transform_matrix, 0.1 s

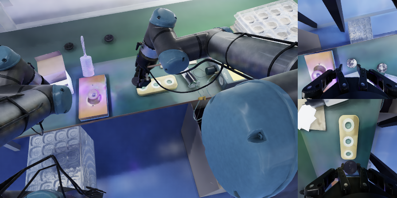R 509 165 74, -10 32 -94, -94 -33 -1, 49. L 373 474 65, 12 -1 -99, -14 99 -2, 56. Camera 40 29 751, 49 10 -86, 13 -99 -4
right matrix: 0.316 -0.943 -0.103 0.509 -0.887 -0.332 0.321 0.165 -0.337 -0.010 -0.942 0.074; gripper: 0.049
left matrix: -0.984 -0.136 0.117 0.373 -0.138 0.990 -0.006 0.474 -0.115 -0.022 -0.993 0.065; gripper: 0.056

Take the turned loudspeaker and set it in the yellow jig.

right matrix: 0.323 -0.941 -0.106 0.513 -0.893 -0.340 0.295 0.161 -0.313 0.000 -0.950 0.067; gripper: 0.010
left matrix: -0.983 -0.137 0.122 0.373 -0.137 0.990 0.010 0.477 -0.122 -0.007 -0.992 0.060
